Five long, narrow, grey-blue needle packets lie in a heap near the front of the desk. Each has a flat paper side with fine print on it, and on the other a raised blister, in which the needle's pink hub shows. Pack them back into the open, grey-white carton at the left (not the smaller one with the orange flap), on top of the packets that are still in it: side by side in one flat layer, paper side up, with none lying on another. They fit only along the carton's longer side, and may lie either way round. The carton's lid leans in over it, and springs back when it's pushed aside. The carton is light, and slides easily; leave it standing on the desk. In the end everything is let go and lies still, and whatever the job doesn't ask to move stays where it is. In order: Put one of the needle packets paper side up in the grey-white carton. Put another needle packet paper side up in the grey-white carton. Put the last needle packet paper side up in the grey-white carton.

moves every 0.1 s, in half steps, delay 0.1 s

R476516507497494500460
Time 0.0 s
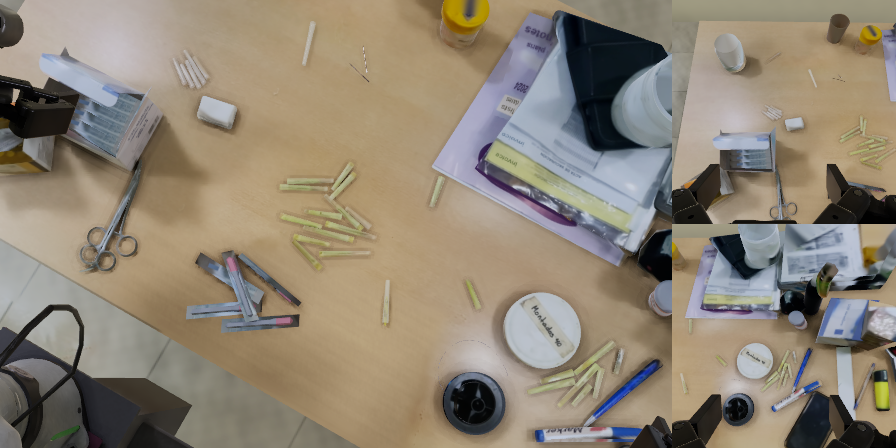C579 R589678234519590540588502453089e505628110 L435675321525588541587498451088e374630182

R451530518494490499460
R427546525493484500460
R435540522494488502460
R429542524495488503465
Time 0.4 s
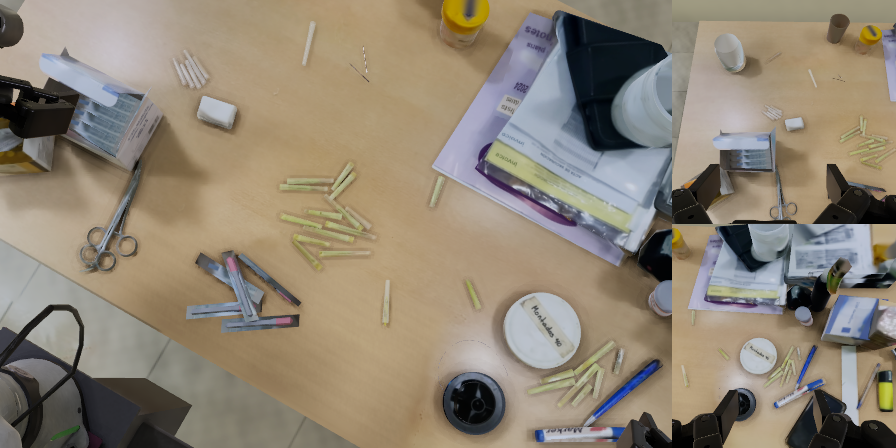C579 R582682236518591537591499459056e506628110 L435675321525588541587498451088e374630182

R426542524495488503474
R417548528494486502484
R430540523497488502493
R430542526497488502500
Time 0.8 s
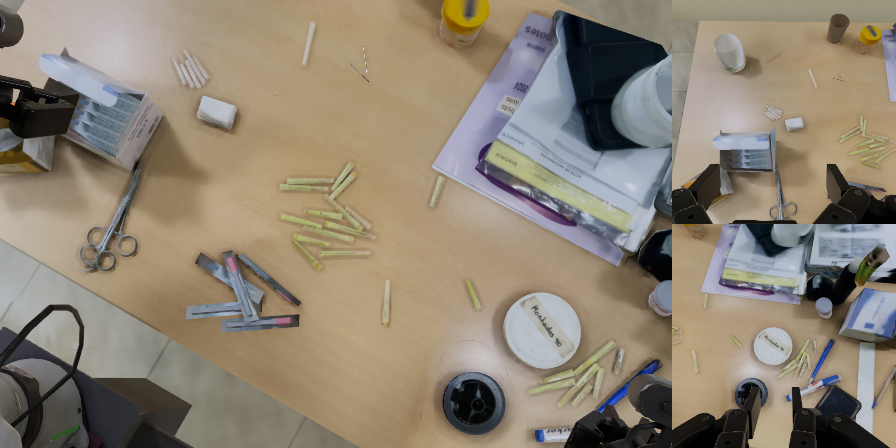C579 R574687239515593534593498465030e509628109 L435675321525588541587498451088e374630182

R428544527497488502500
R419550531495486503500
R435542527497490502500
R433544526497488502500
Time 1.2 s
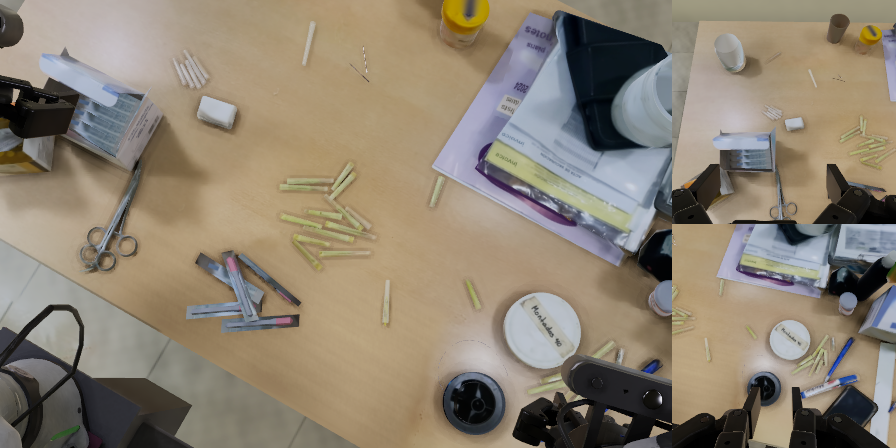C579 R564693242513594532596497471030e512627108 L435675321525588541587498451088e374630182

R429546528497488502500
R419550531495486503500
R433542526495490503500
R433544526495490503500
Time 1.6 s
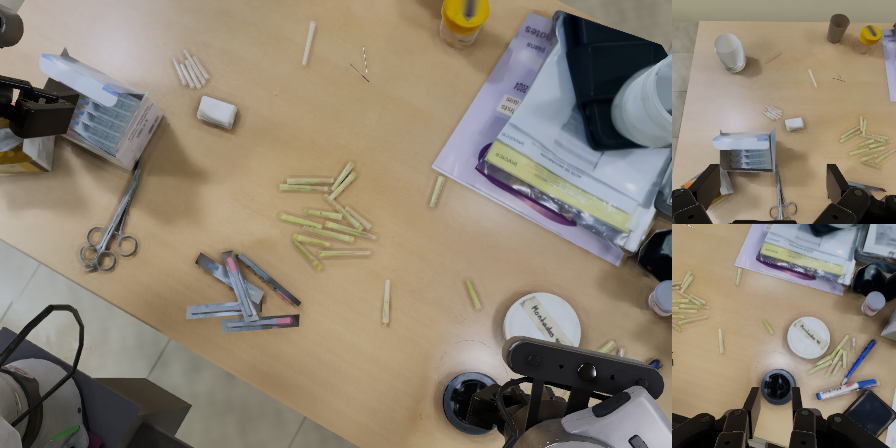C579 R554699246511595530598496479030e516623110 L435675321525588541587498451088e374630182

R429546528494488502500
R419550531494486502500
R433542523495490503500
R431544525493490505500
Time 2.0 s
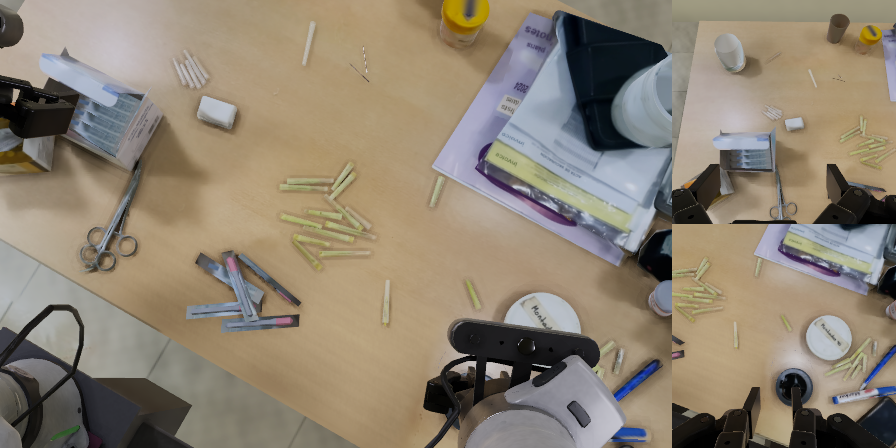C579 R545705249509596527599495486030e520619115 L435675321525588541587498451088e374630182

R428544527493488505500
R417548532492486503500
R431538527494490502500
R428540530492490503500
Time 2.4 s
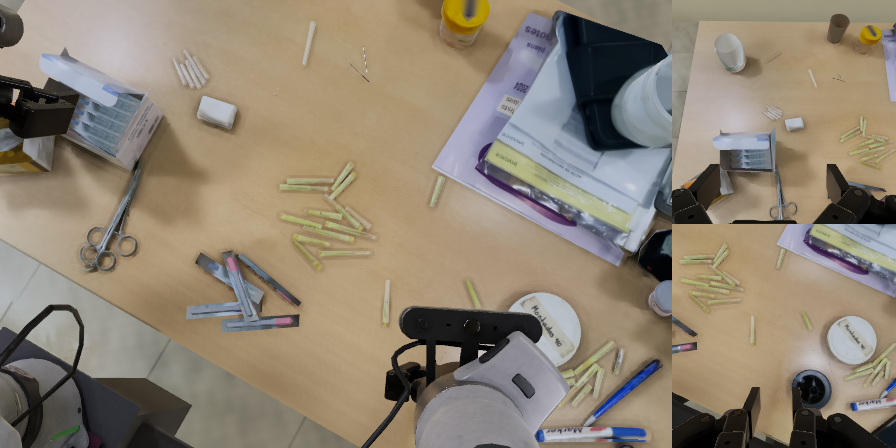C579 R534713252507597524600494494030e524613122 L435675321525588541587498451088e374630182

R424542532493488505500
R416546533492486506500
R429538528493490505500
R427540528491490504500
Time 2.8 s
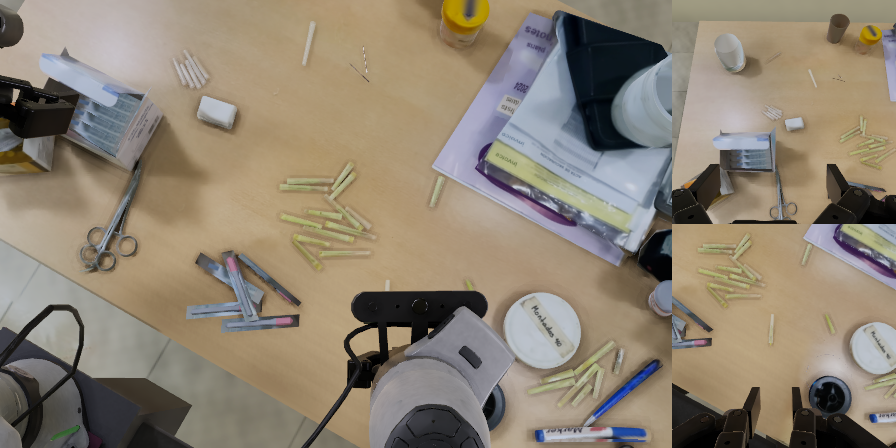C579 R526718255505597522600494500030e526608131 L435675321525588541587498451088e374630182

R423542530491490504500
R413548533491486504500
R428540527493490505500
R427542528493490505500
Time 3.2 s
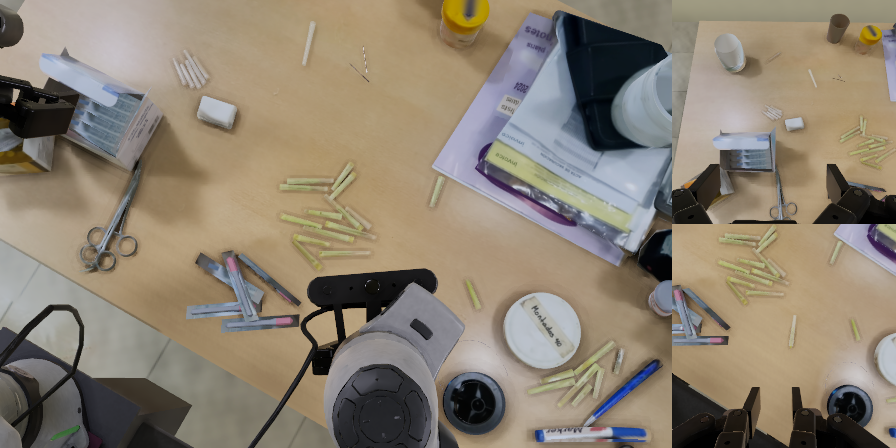C579 R517723259504598518600494507030e526604142 L435675321525588541587498451088e374630182

R425544529491490504500
R416548531491488504500
R431538527492490503500
R429542528492488503500
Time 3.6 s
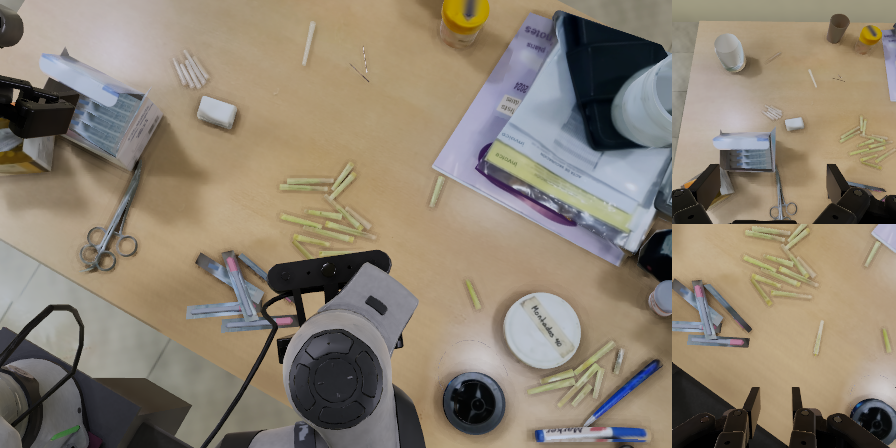C579 R507729262502599514599496514030e526602154 L435675321525588541587498451088e374630182

R429544531493488500500
R421548534493486500500
R437540528494488499500
R435544529493488500500
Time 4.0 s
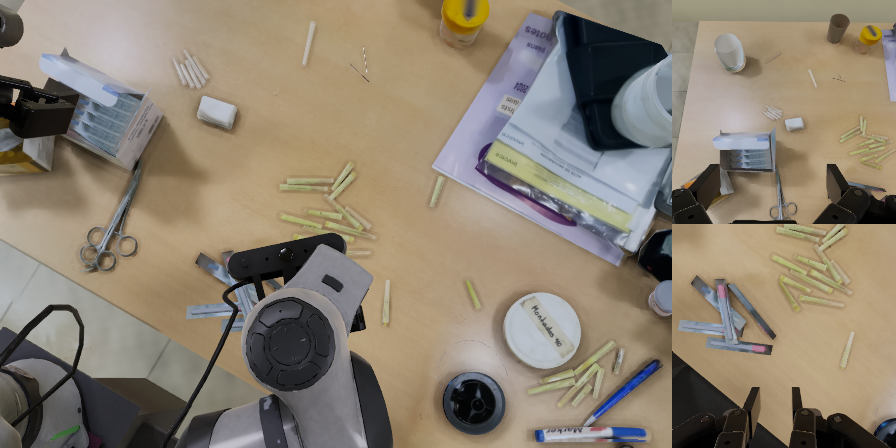C579 R496735265500599510598498521030e526601167 L435675321525588541587498451088e374630182

R433546533493488500500
R425550536493486500500
R439540531493490500500
R439548531493490500500
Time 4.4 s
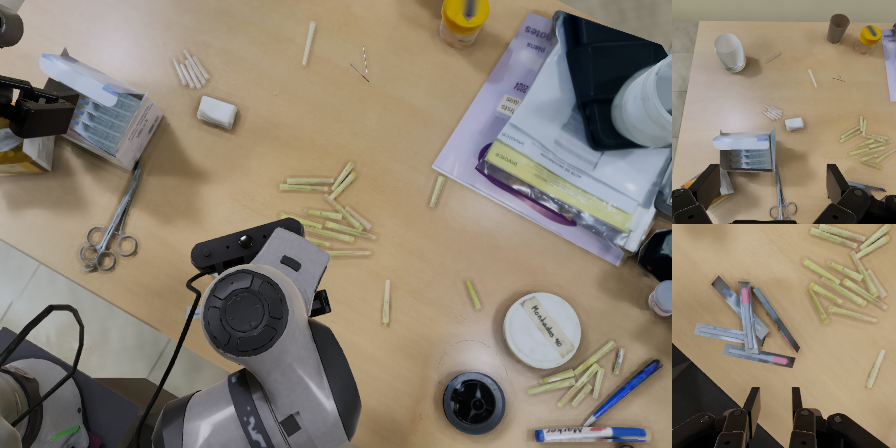C579 R486742269500600506596499529030e526603181 L435675321525588541587498451088e374630182

R441552530493488500500
R439554529493488500500
R445548522493490500500
R460548516496494501500
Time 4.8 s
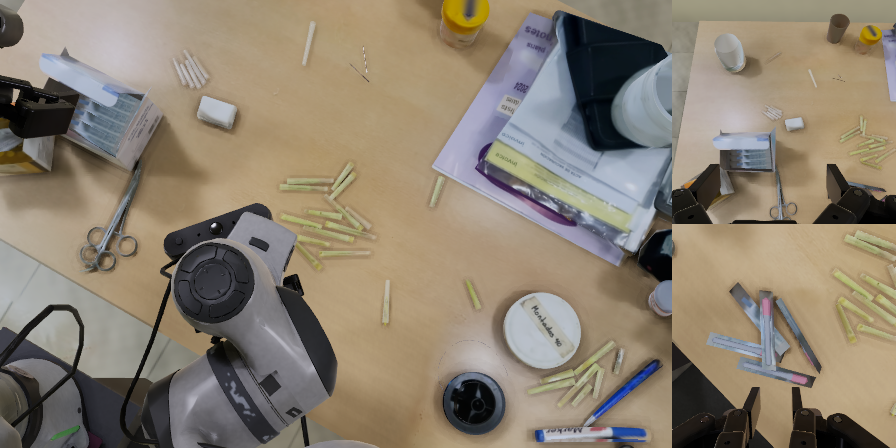C579 R479748272499600503594500534030e527606193 L435675321525588541587498451088e374630182

R478546514
R490542510
R497536510
R497528510
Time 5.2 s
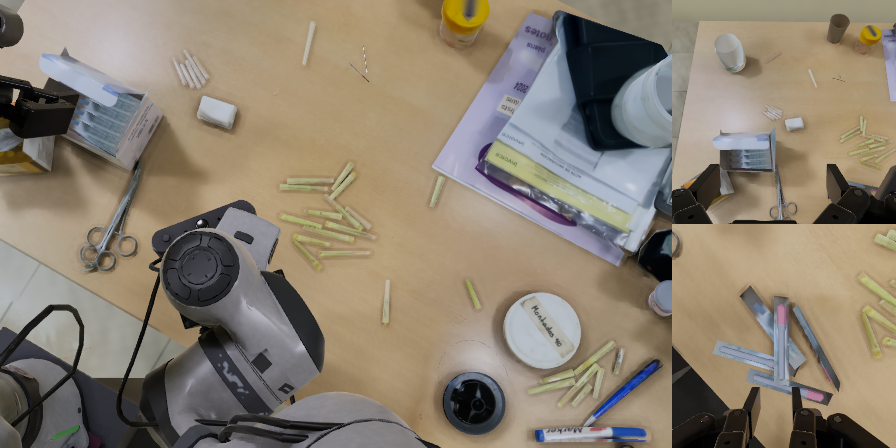C579 R475755273498600500593502536030e527610201 L435675321525588541587498451088e374630182

R497524507
R497520507
R497520507
R497520507
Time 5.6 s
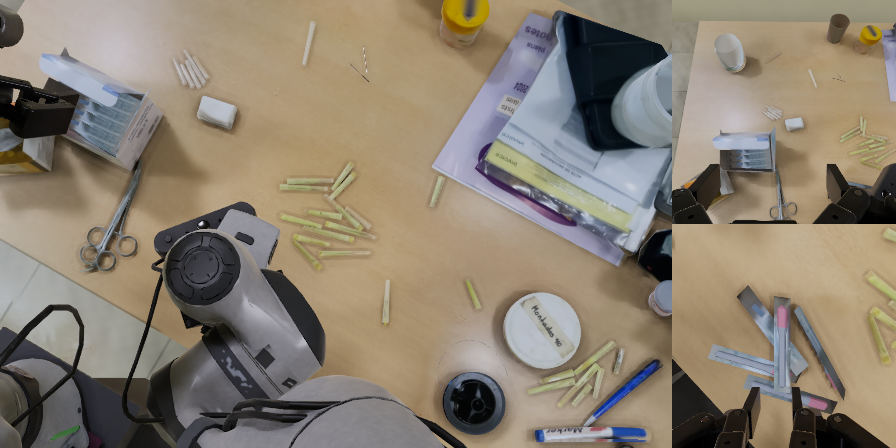C579 R474759273498600500593502536030e527612205 L435675321525588541587498451088e374630182

R500514507
R500508507
R502504506
R502500506
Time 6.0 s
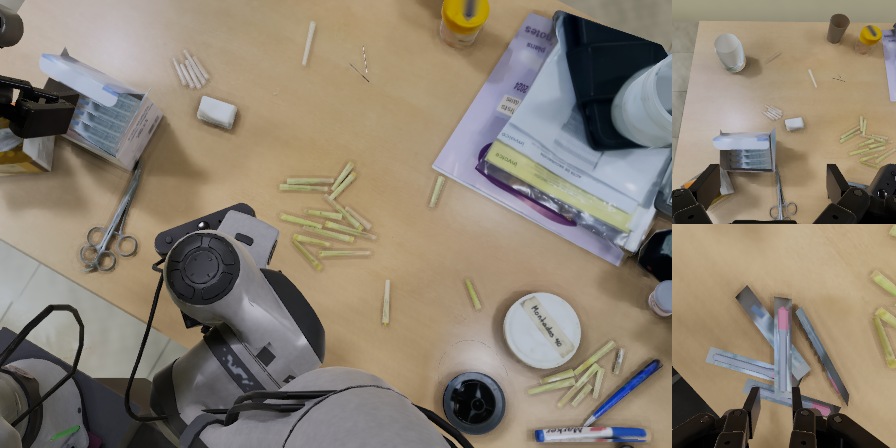C579 R474761273498600500593502536030e526613207 L435675321525588541587498451088e374630182

R501500504
R502500503
hold
hold
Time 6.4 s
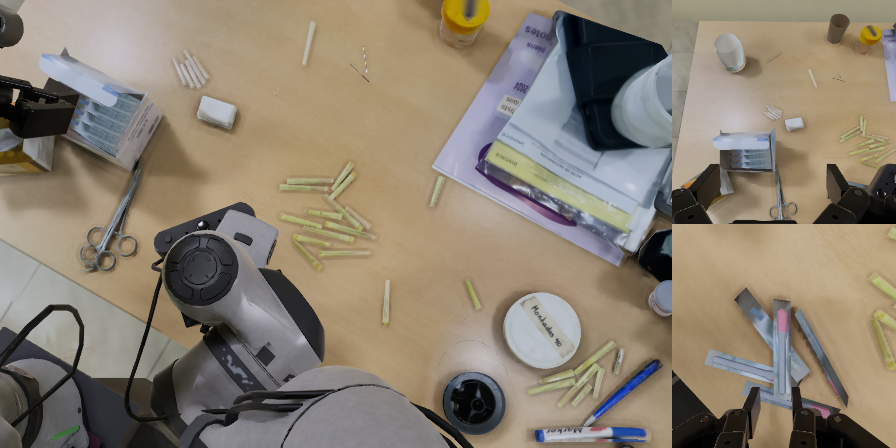C579 R474761274499600501593501536030e526613207 L435675321525588541587498451088e374630182

hold
hold
hold
R504520502499500498500
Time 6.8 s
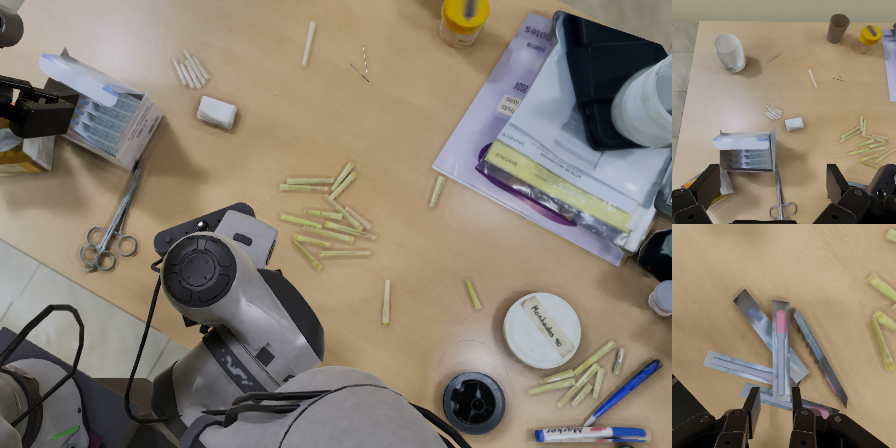C579 R474761274499600501593501536030e526613207 L435675321525588541587498451088e374630182

R506542505498502497500
R503542505
R498534504
R493520505
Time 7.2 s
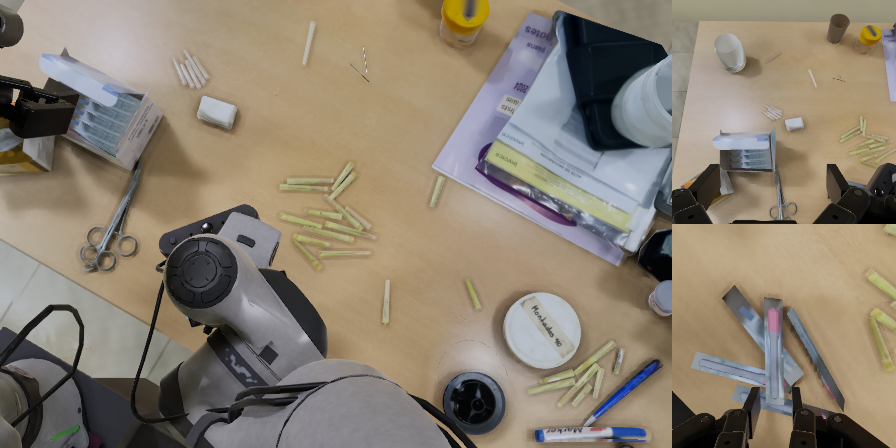C579 R476765274501600501594499535030e525615209 L435675321525588541587498451088e374630182

R495508506
R495512506
R498522504
R498526501
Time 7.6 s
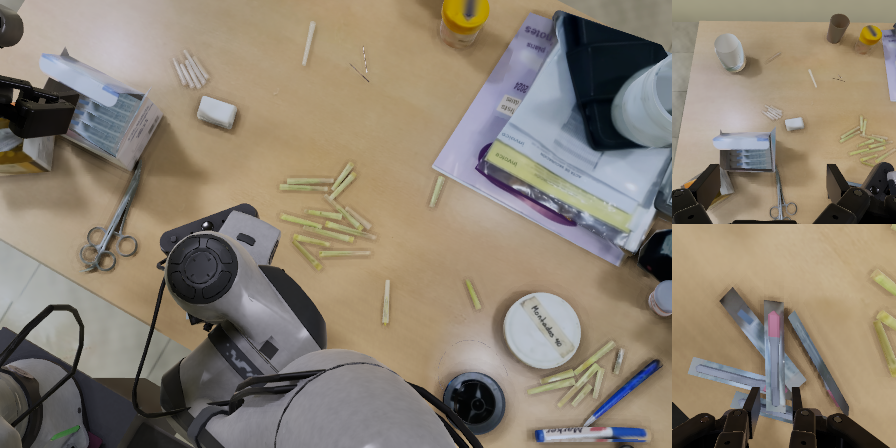C579 R475766275500600501594499535030e525616211 L435675321525588541587498451088e374630182

R499526498
R497522500 L513512501493514507460
R497516500 L527524503489528515460
R498510501 L540534504482540523460
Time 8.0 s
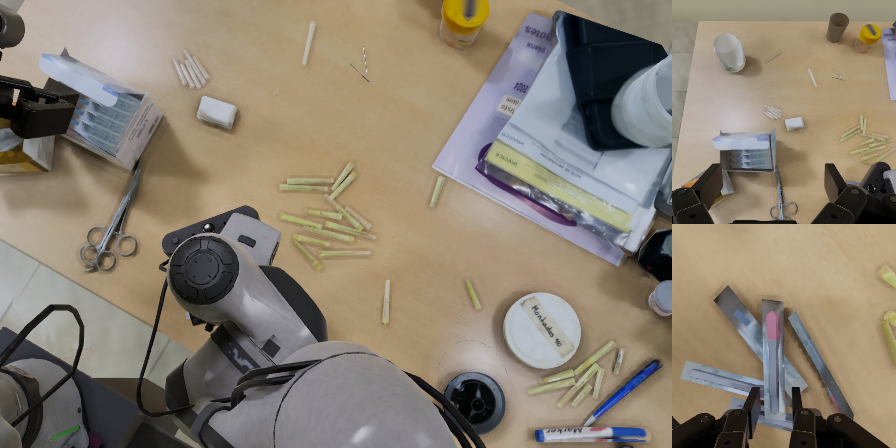C579 R475770275501600501594499535030e524618213 L435676320525588540585499448075e374627184

R500508500 L546538506477546526460
R500504500 L547536511474548529466
L545534515475550530476
L544532517475550530485
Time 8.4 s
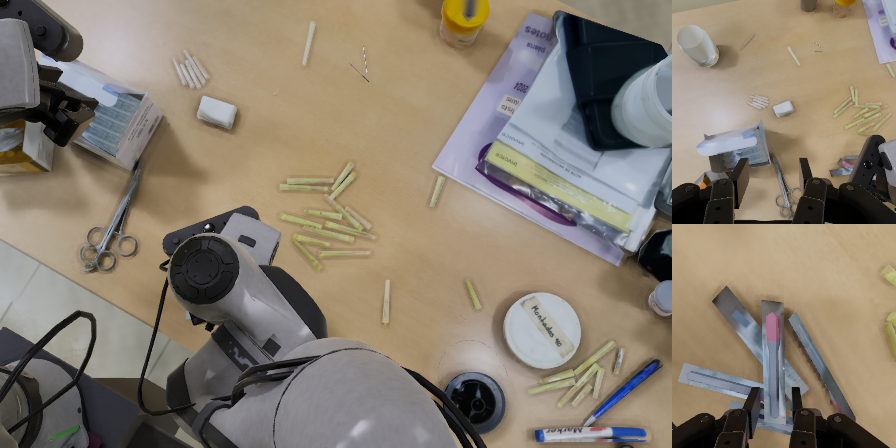C579 R475771275500600501594499535030e524619214 L442682320522593528574503433041e374620193

L544530517475550530500
R499502498498500501470 L543528516475550530500
R499502498498500501470 L543526516476550532500
R500476500498500501474 L543522516476550532500
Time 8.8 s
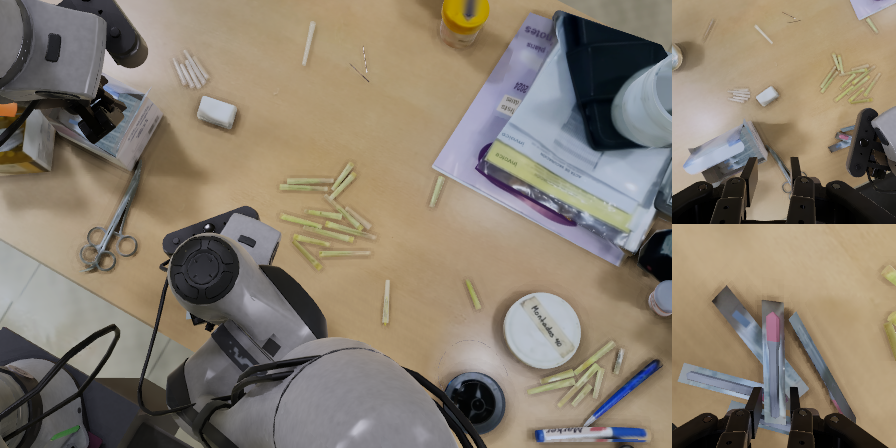C579 R475771275500600500594499535022e524618214 L448688321514598513555503417031e378610208

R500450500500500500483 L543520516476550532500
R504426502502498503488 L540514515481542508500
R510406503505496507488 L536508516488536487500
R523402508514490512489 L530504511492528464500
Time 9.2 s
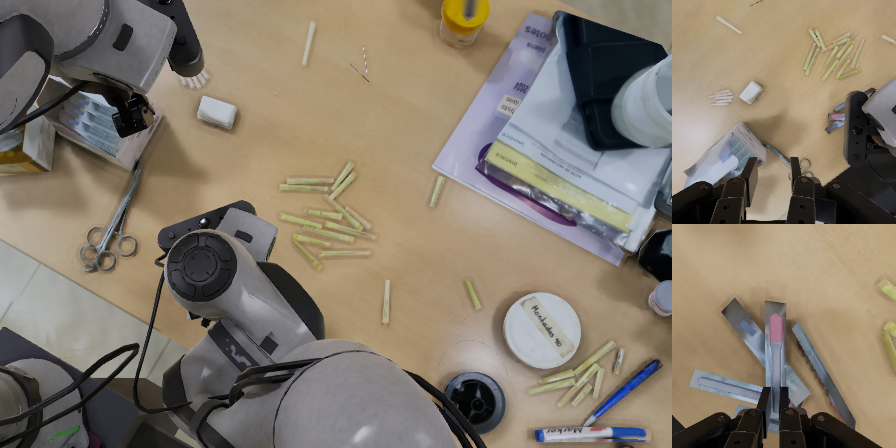C579 R473765278497600503594501535002e526616211 L456693322506600501533499406031e384604222

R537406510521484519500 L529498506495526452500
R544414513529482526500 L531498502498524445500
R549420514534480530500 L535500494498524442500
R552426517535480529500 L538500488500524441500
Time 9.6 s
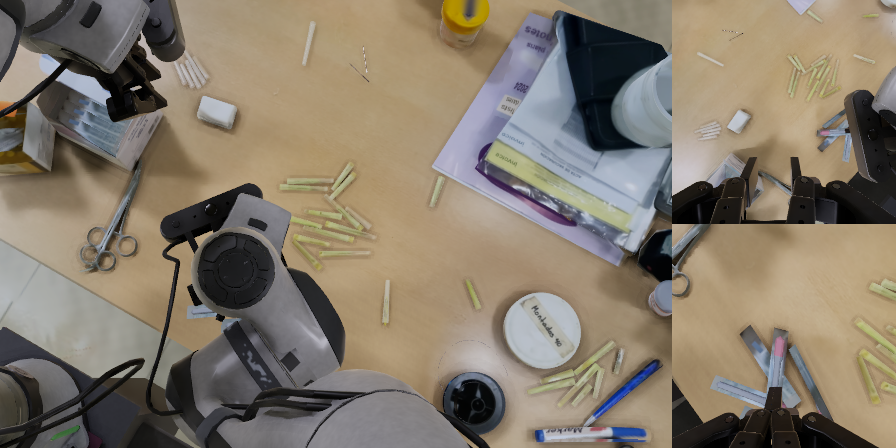C579 R474753284483597515590509542000e531611204 L459693325529596496521489403031e381604226

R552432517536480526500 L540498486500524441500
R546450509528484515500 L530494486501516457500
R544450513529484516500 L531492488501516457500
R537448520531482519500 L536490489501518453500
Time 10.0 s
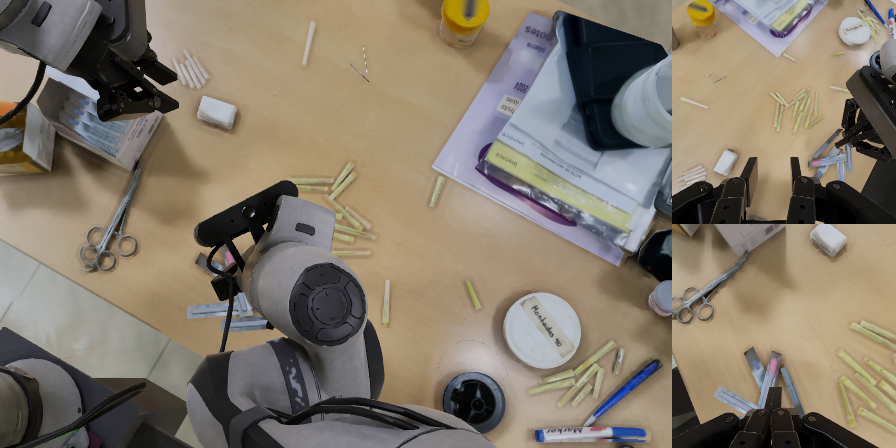C579 R479745288470591527586514550000e539609199 L462695324547588491510484402031e375606228

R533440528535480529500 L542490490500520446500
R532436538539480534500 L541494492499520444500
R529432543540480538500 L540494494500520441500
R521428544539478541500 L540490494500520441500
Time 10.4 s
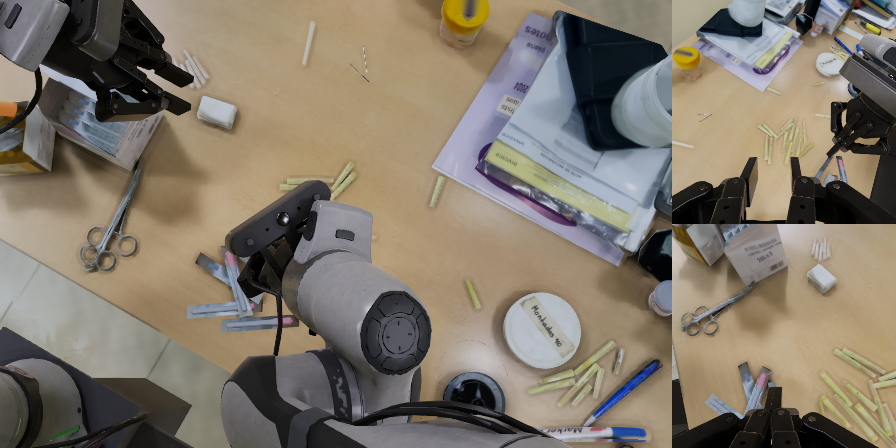C579 R485737293457581540579513560000e559613199 L467695324568572484495482402031e369608234

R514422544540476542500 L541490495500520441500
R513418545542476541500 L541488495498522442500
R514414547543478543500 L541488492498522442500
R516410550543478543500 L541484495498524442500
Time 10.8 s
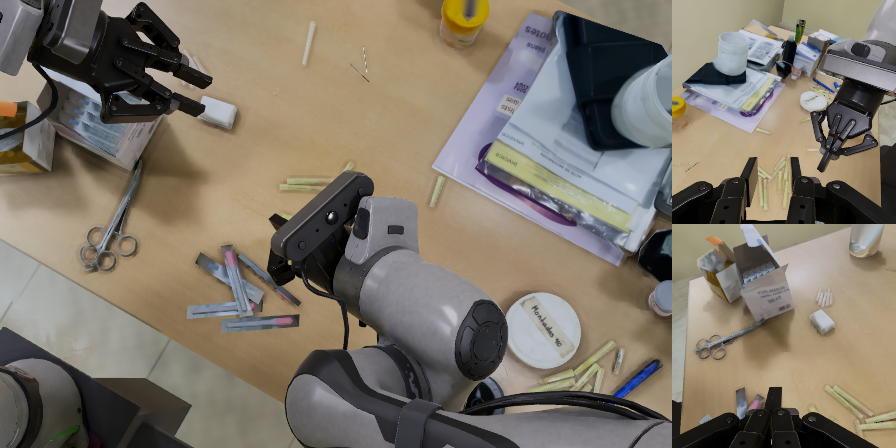C579 R488730297441567546571515569000e581625199 L472695323582553477483484403031e365610243

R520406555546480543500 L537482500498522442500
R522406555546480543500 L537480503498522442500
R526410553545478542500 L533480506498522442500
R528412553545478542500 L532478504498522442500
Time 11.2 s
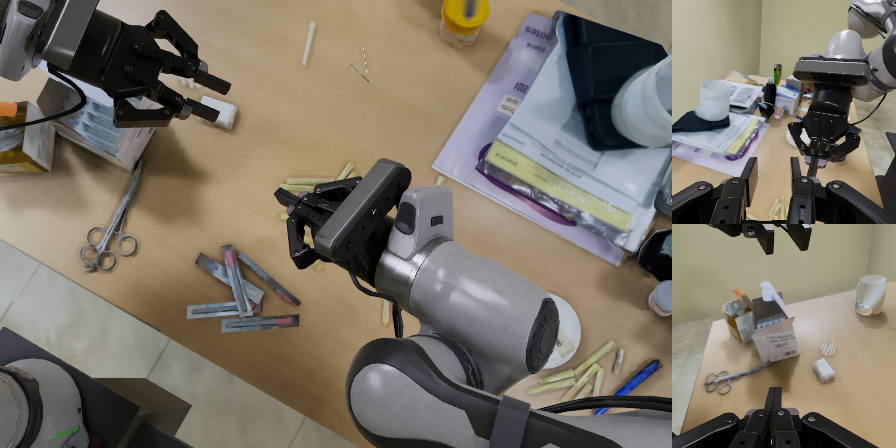C579 R490720303427546550561513578000e602648195 L476696322590530468469489405031e362614256

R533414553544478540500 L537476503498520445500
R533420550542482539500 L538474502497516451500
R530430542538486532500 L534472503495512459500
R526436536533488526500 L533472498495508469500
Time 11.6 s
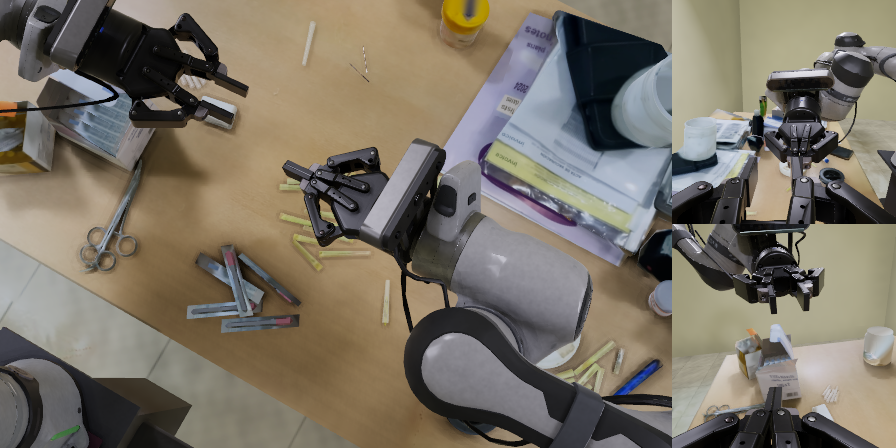C579 R493711310416524548551509585000e612675190 L481696322591511459459497409031e358621270

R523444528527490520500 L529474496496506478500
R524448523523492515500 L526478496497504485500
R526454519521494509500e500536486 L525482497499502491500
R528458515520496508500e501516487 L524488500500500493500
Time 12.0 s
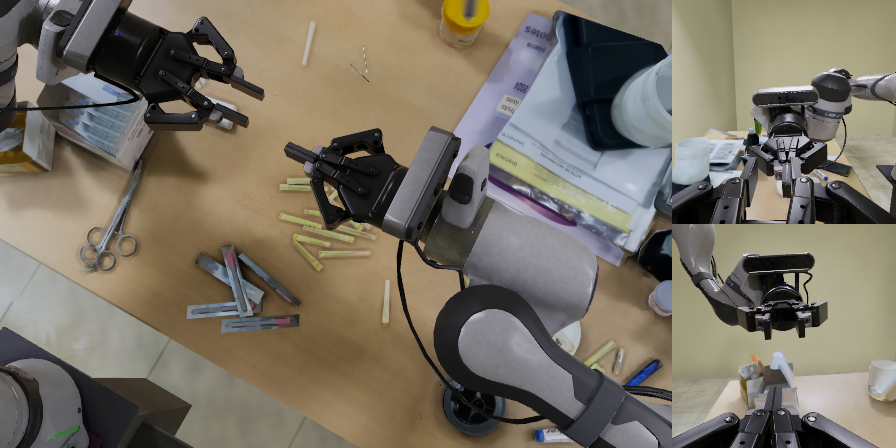C579 R493706314411508546546506589000e612693188 L485694320590502456456499410031e356626276

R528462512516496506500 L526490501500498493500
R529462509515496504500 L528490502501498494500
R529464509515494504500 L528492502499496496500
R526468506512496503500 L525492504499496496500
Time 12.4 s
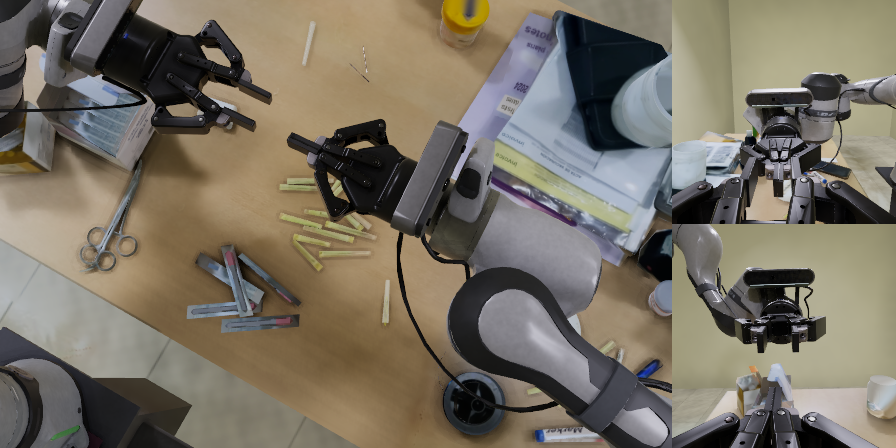C579 R494704315411504545545503589000e612696189 L487694319589502455455499411031e356627277

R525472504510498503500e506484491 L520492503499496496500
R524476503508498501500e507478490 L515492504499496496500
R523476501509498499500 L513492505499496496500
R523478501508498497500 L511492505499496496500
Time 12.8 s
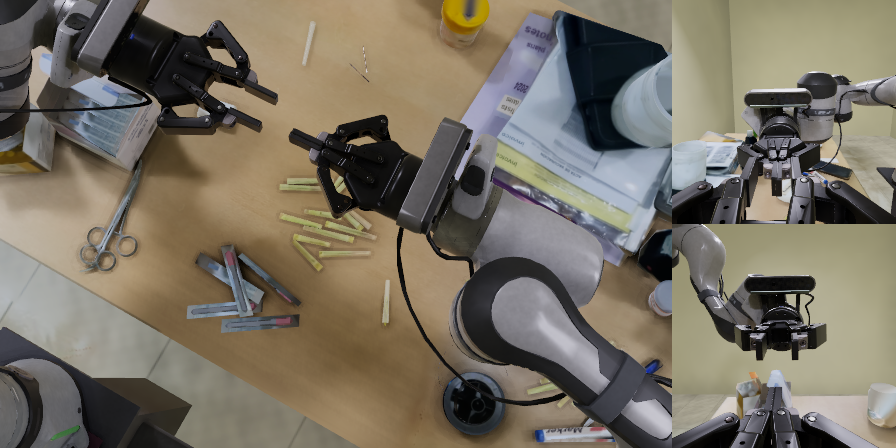C579 R495703316410500544544503590000e612698188 L488694319589502455455499411031e357627277

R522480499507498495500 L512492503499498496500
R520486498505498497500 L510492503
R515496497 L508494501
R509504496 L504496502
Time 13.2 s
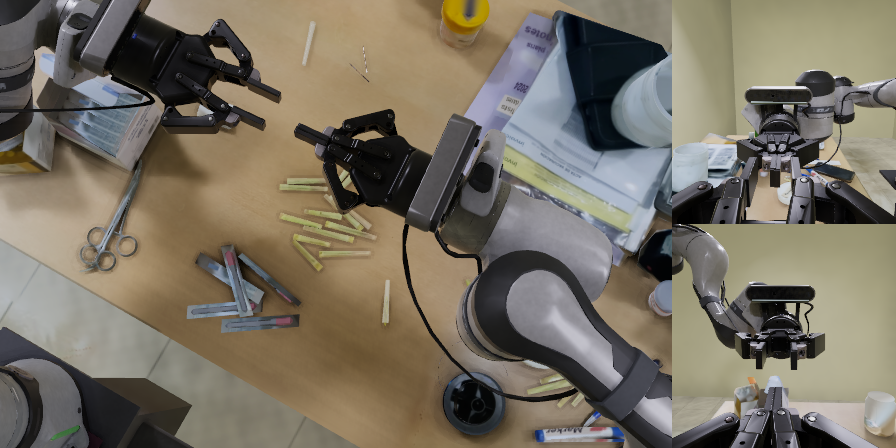C579 R497700316410498544544500590000e612697188 L490693319590501456456499410031e356628278

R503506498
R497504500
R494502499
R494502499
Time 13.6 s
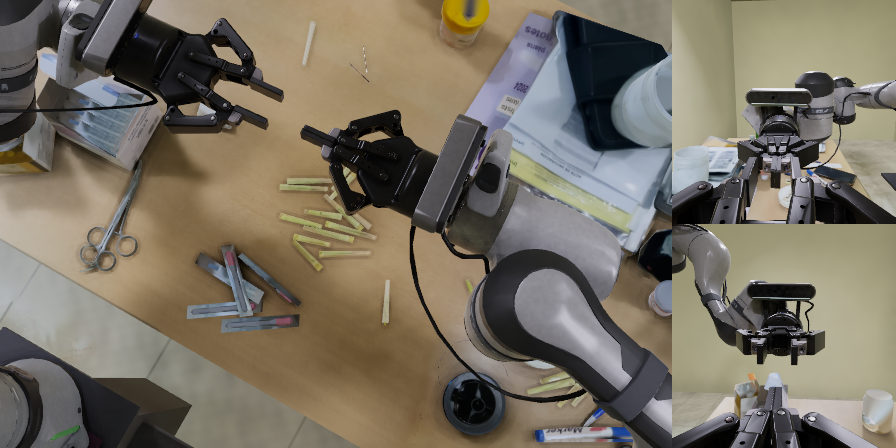C579 R498700316410500543543499590000e613695187 L490693319590500456456500410031e356628278

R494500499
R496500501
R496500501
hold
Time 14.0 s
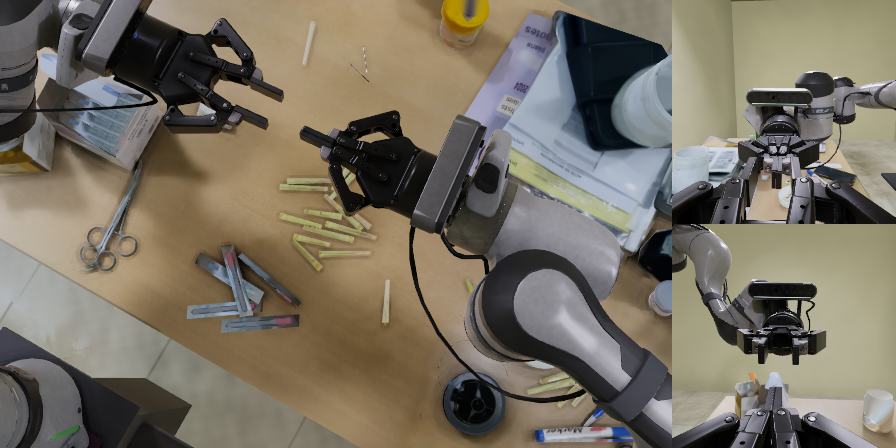C579 R498700315410500543543499590000e613695187 L490693319590499456456500410031e356629278

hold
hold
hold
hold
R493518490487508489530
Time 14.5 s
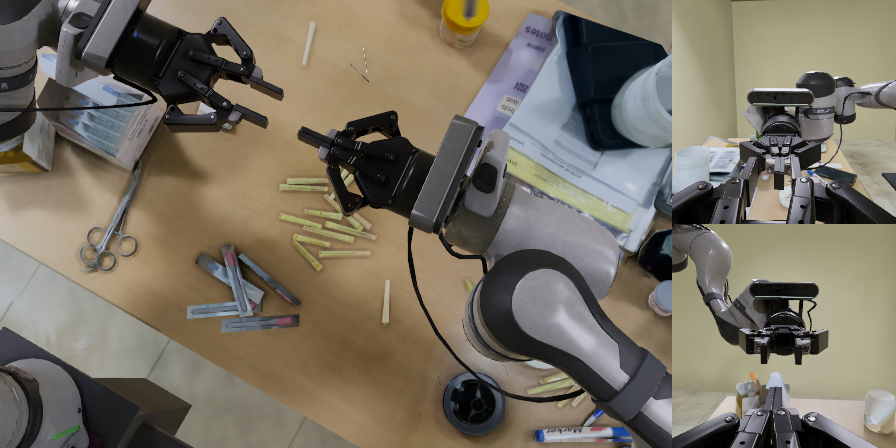C579 R497700315410500543543499590000e613694187 L490693319590500456456500410031e356629278

R484534477476514480530
R474552464465520471527
R469564453458520461518
R471572449456522455508
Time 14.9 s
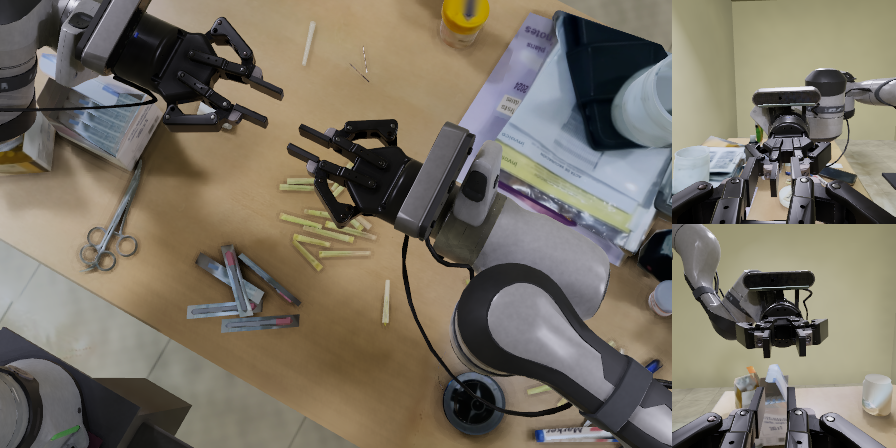C579 R494703313413510549549507587030e612683189 L490693319590500456456500410031e356628278

R476576449453522452500
R479574451455522451500
R482570451455522451500
R485568454455524451500
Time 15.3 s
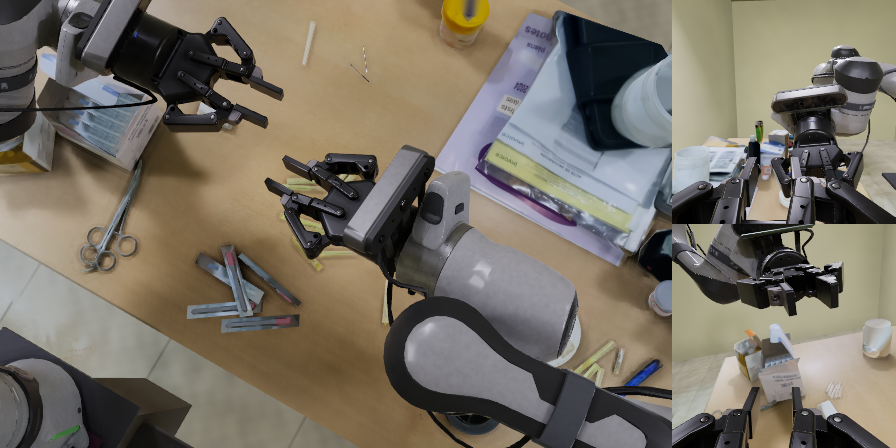C579 R489712306420532551557516580030e608660193 L490693319590500456456500410031e356628278

R486566456457524450500
R487564458457526450500
R489562461458526449500
R492560464461526449500
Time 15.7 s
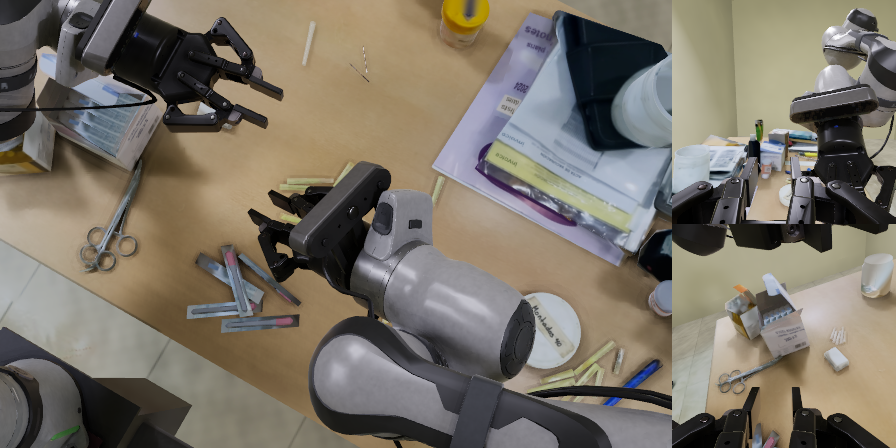C579 R484721298432557547567522571030e591633197 L490693319590500456456500410031e356628278

R493558466461526449500
R493558463461526449500
R493554466461526449500
R492548471462526451500
